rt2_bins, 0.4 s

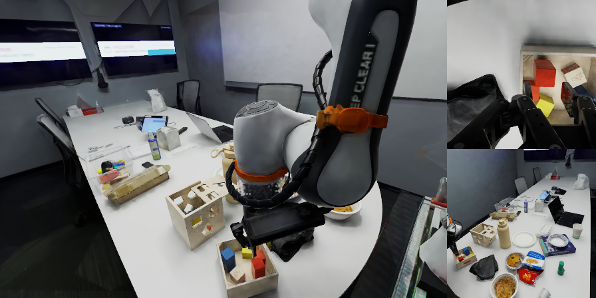R 309 223 125, -2 -2 -100, 45 89 -2, 38. Camera 108 469 542, 71 -56 -42, -65 -76 -9

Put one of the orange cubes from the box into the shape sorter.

0 129 129 119 128 127 126 145
